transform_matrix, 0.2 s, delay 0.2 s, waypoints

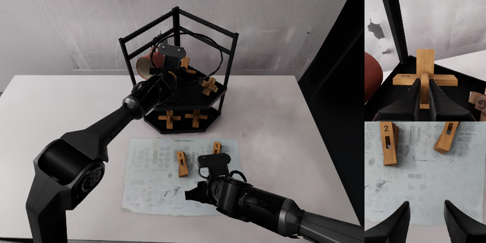R 193 -75 114, 40 4 -91, 14 -99 1, 41. L 553 22 239, 86 -25 -45, -29 -96 0, 8. Camera 10 2 715, 57 2 -82, 2 -100 -1
right matrix: 0.905 0.135 0.404 0.193 0.129 -0.991 0.044 -0.075 0.406 0.012 -0.914 0.114; gripper: 0.041
left matrix: 0.432 -0.286 0.856 0.553 -0.130 -0.958 -0.255 0.022 0.893 -0.001 -0.451 0.239; gripper: 0.008

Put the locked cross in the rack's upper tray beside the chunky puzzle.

right matrix: 0.905 0.135 0.403 0.193 0.129 -0.991 0.043 -0.075 0.405 0.013 -0.914 0.114
left matrix: 0.416 -0.295 0.860 0.560 -0.128 -0.956 -0.265 0.018 0.900 0.000 -0.435 0.229; gripper: 0.000
